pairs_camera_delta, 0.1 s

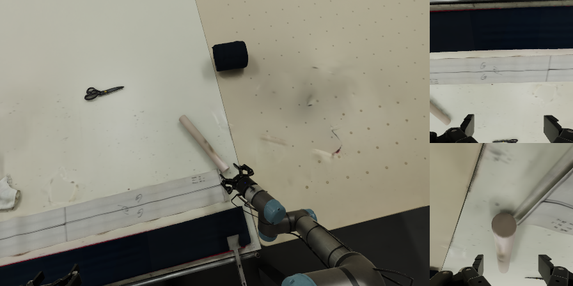R 58 123 1098, -51 -41 76, -78 59 -21, 73. L -413 342 661, -9 -19 98, -98 18 -6, 87. Camera 1175, 3 -30 -95

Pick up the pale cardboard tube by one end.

R: position x=-5 y=-5 z=+35 rotation rx=+0.0 ry=-0.2 rz=-0.5 grip=-1
